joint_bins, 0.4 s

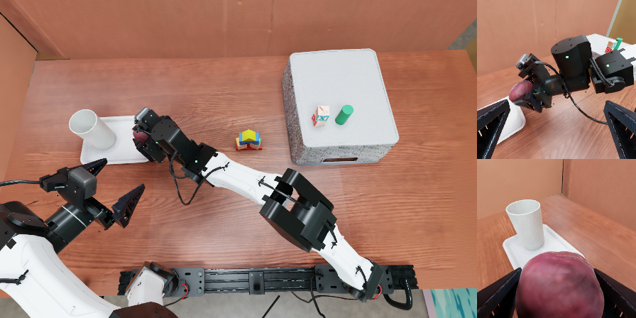R joints 56 137 105 10 1 2, 394 303 140, 55 74 -38, 80 -60 -1, 73. L joints 57 65 59 -86 72 93, 220 291 281, 79 -54 -31, -56 -83 -1, 100. Camera 68 37 784, 35 2 -94, -2 -100 -3

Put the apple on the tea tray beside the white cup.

136 159 169 121 128 127 176 128 128 128 128 128 128 255
